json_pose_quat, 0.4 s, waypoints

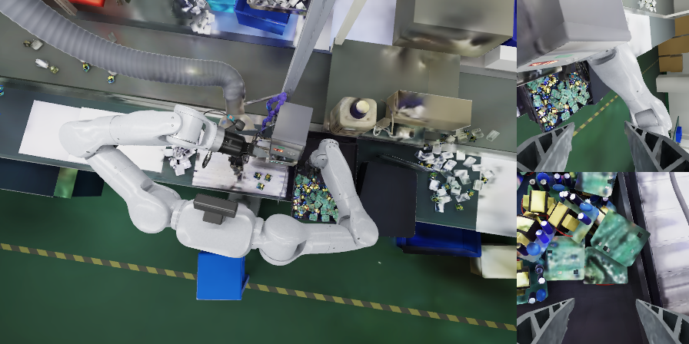R 279 -300 94, -24 14 -96, 10 99 12, 46. L 238 -84 485, -1 -84 -55, -13 -54 83, 39. Camera 124 -97 1142, 10 2 -100, 23 -97 0
{"right": {"position": [0.279, -0.300, 0.094], "rotation": [0.122, -0.042, -0.990, -0.064], "gripper": 0.046}, "left": {"position": [0.238, -0.084, 0.485], "rotation": [0.475, 0.878, -0.061, 0.029], "gripper": 0.039}}

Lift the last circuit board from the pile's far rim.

{"right": {"position": [0.271, -0.297, 0.077], "rotation": [0.124, -0.044, -0.989, -0.065]}, "left": {"position": [0.238, -0.084, 0.486], "gripper": 0.040}}
